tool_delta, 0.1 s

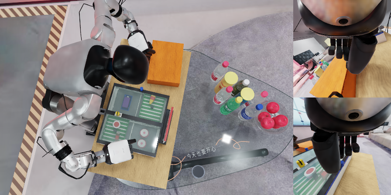R -95 1179 100, 6 97 25, 94 -13 30, 35, tips 6 87 208, -10 172 200, -14 78 131, -32 79 122, -52 87 116. L 19 1210 554, 23 97 -12, -4 13 99, 1, tips -59 -112 197, -68 -150 184, -50 -79 119, -66 -79 108, -83 -83 96. Camera 1457, 0 96 27, 100 0 0

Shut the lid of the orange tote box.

R500500500500500500502t500501500i500499500l500500500 L513501503500504500499t500500500i500500500m500500500r500500500l500500500
